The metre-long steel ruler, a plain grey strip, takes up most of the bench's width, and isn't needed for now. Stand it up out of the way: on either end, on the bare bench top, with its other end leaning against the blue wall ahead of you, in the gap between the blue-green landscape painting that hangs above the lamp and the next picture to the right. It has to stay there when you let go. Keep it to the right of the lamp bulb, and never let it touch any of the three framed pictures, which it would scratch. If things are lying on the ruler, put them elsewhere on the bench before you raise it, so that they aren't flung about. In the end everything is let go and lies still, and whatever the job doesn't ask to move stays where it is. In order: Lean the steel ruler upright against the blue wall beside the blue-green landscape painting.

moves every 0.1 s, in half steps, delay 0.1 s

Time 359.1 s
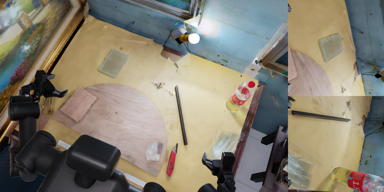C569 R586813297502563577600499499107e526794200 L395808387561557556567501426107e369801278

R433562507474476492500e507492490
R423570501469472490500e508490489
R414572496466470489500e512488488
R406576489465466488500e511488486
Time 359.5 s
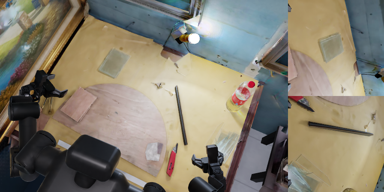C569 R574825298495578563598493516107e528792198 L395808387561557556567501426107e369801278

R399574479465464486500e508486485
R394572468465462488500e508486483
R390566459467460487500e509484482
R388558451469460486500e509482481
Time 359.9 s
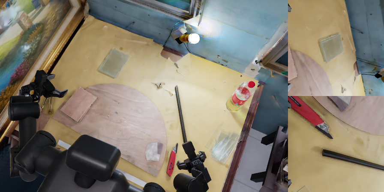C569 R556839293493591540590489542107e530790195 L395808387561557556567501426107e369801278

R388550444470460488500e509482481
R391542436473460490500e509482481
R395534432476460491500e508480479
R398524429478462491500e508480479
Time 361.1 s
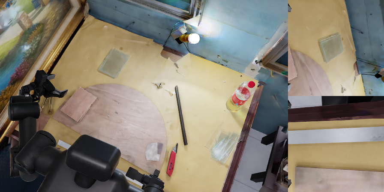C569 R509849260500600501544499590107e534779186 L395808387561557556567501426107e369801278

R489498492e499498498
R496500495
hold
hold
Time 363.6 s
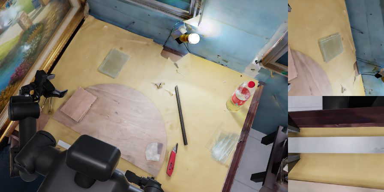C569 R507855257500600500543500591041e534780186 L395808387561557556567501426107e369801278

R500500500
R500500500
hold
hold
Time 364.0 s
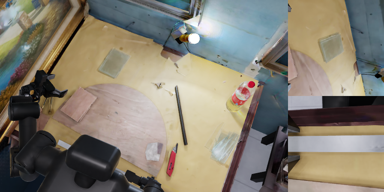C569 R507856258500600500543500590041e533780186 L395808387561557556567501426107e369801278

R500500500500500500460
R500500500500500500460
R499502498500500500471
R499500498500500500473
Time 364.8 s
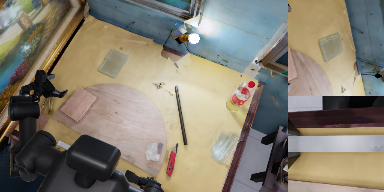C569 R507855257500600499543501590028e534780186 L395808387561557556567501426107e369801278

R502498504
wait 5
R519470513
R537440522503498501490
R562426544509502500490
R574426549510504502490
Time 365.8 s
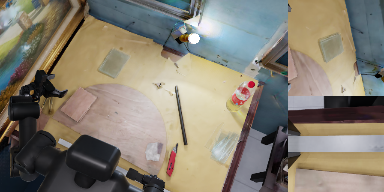C569 R512848260499600500542501591028e539777187 L395808387561557556567501426107e369801278

R584426560517506503490
R585428564521508503490
R584424560522510505490
R581422559523512507490
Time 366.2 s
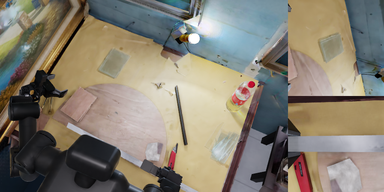C569 R526833271494599511547493588028e550769189 L395808387561557556567501426107e369801278

R581420559522514505490
R579420560523514507490
R576418564524514509490e470546507
R578416567524516509490e487550528
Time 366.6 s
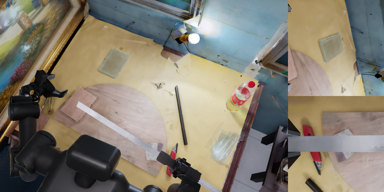C569 R540818283488596526554484583028e548768187 L395808387561557556567501426107e369801278

R573416570524518509490
R571416571524518509490
R567416572523516511490
R567414572523516511490
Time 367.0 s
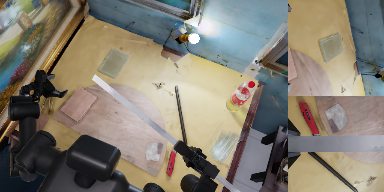C569 R553802296484590542564477573028e549775195 L395808387561557556567501426107e369801278

R564412576522518509490
R560412576523520511490e550494569
R556414577523520511490
R558418577521520512490
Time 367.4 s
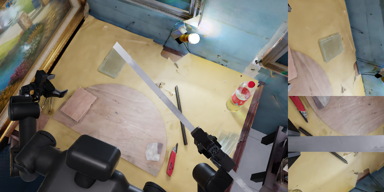C569 R565785311483581557575473561028e558777208 L395808387561557556567501426107e369801278

R553418581522520514490
R552416582524522513490
R547418586523524511490
R545420587524526513490
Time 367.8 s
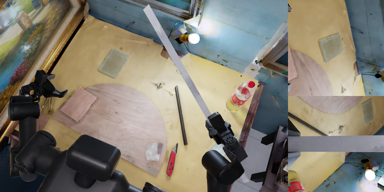C569 R575770326486570570586473544028e564775224 L395808387561557556567501426107e369801278

R543422591524526513490
R542424593525526515490
R538428595524526513490
R535432594524528513490
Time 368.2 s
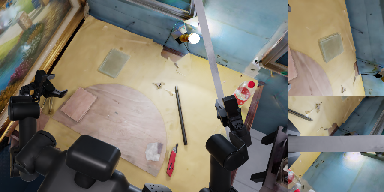C569 R585755344495556583595476522028e566773243 L395808387561557556567501426107e369801278

R526444583521524512490
R521454572519520511490
R519462564515520508490e465498585
R518468567515520508490e456500585
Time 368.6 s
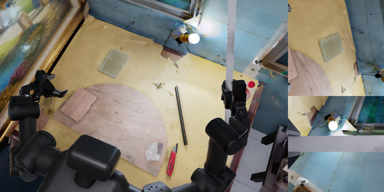C569 R591745359508544589598481501028e562772262 L395808387561557556567501426107e369801278

R512472572516520510490
R515476564515518508490
R513482565515518508490
R517490569518522509490
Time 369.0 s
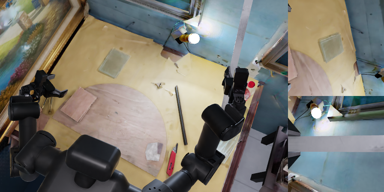C569 R595740372519535592598487485028e552772277 L395808387561557556567501426107e369801278

R508494565515518508490
R508502565512516507490
R513506569511516506490
R509512571512514507490
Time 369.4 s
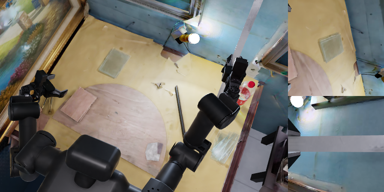C569 R598740385531527591595494470028e541771288 L395808387561557556567501426107e369801278

R506508550509510505490
R503508540504506505490e501490506
R505506539504504503490e513488500
R505506535
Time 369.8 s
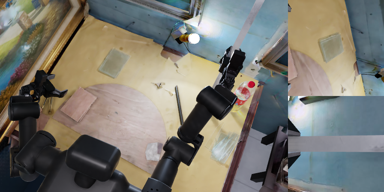C569 R599742396536523590593499463028e536769293 L395808387561557556567501426107e369801278

R499504531502502499490
R498502525
R499502521503502501490e515494495
R501502517e522496490
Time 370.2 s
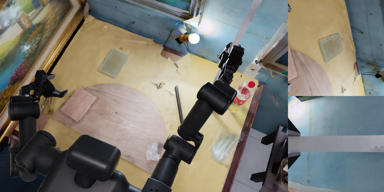C569 R600743401538522590592500462028e536767294 L395808387561557556567501426107e369801278

R503502512
R500502513
R500498513503500501490
R497498512e518496491
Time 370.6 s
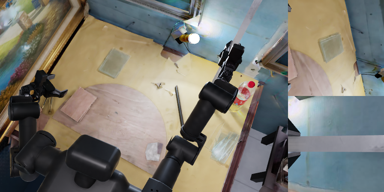C569 R601744403538522590592500461028e539767293 L395808387561557556567501426107e369801278

R497500512e523496487
R504500505
hold
R498496501
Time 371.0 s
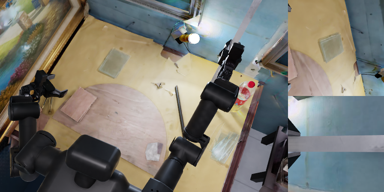C569 R601744405538522590592501461028e542766292 L395808387561557556567501426107e369801278

R498496501
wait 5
R501502502
R502506504500502500490
R501512506
R499512507e515498491
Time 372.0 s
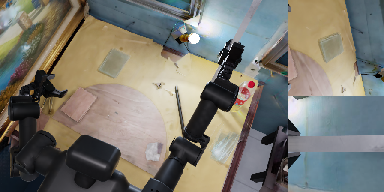C569 R601744405539521590592501460028e542766292 L395808387561557556567501426107e369801278

R503514505e523498487
R507516501
R501516502
R499516503
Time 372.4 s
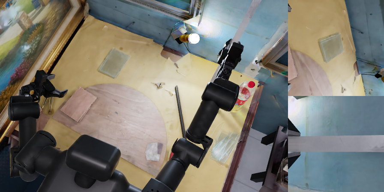C569 R601745406539521590592501460028e544766290 L395808387561557556567501426107e369801278

R501518502e513500490
R500518500e516500488
R505520497
R500520500496500500490
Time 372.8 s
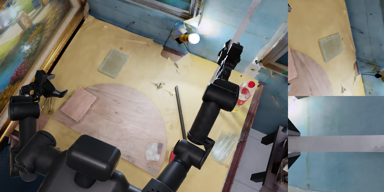C569 R601747407539521590592501460028e546766289 L395808387561557556567501426107e369801278

R500518500
R502520499
R502522499e514502487
R502526499e516504486
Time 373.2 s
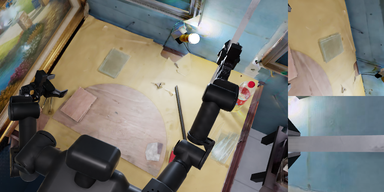C569 R601748407539521590592500460028e546766288 L395808387561557556567501426107e369801278

R502530499
R500500500500500500490
R500500500
hold
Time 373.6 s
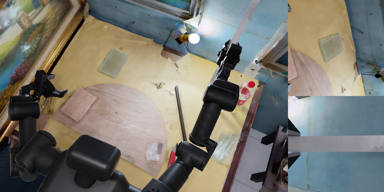C569 R601748407539520590592500460028e548766287 L395808387561557556567501426107e369801278

hold
R502504504
R503504507
R504506509496500502490
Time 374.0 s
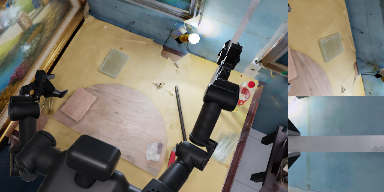C569 R601748407539520590592500460028e548765287 L395808387561557556567501426107e369801278

R502506510
R504506509496500502490
R504506509496500502490e513482500
R502506510496500502490e515480499
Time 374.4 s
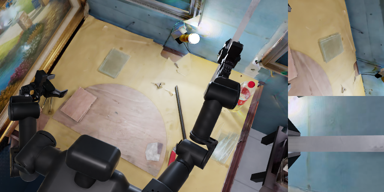C569 R602748409539522589592501460028e548763288 L395808387561557556567501426107e369801278

R507506506496500500490
R500500500500500500490
R500500500
hold
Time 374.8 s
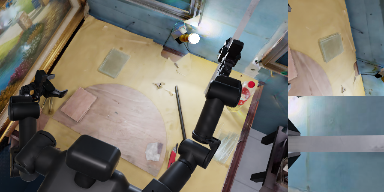C569 R602748410539523589592501460028e550761288 L395808387561557556567501426107e369801278

R503504501
hold
hold
R500502500498500501522
R500502500498500501522
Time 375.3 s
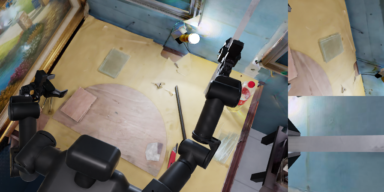C569 R602748410539523589592501460028e550761288 L395808387561557556567501426107e369801278

R500502500500500500520
R500508500498500501506
R499510498
R499510498
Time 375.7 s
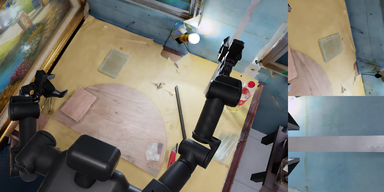C569 R602747410539523589592501460049e550760289 L395808387561557556567501426107e369801278

R500508500
R502510499
R486480465498500501521
R471448430498500501521
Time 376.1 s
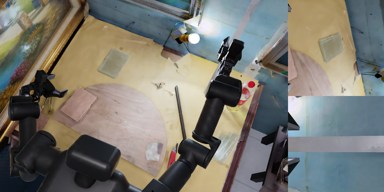C569 R601747409539524589592501460052e550761288 L395808387561557556567501426107e369801278

R468426413502500499536
R468430413502500499525
R482464449500500500516
R496492482
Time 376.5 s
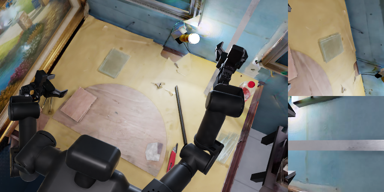C569 R595731393539522590592501460091e552764284 L395808387561557556567501426107e369801278

R501514497
R502510499
R502510499
R500510500
R500510500
R502510499
R502510499
R502510499
R502510499
R502510499
R500510500
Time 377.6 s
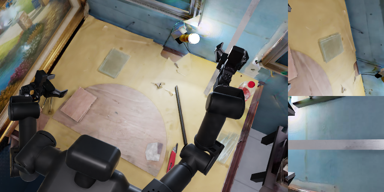C569 R595732393539523589592501460091e552764284 L395808387561557556567501426107e369801278

R500508500
R500504500
hold
hold
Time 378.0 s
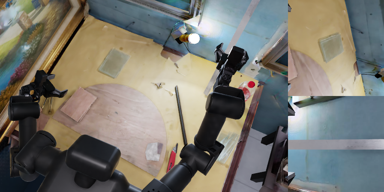C569 R595733393539523589592501460091e552765284 L395808387561557556567501426107e369801278

hold
hold
hold
hold
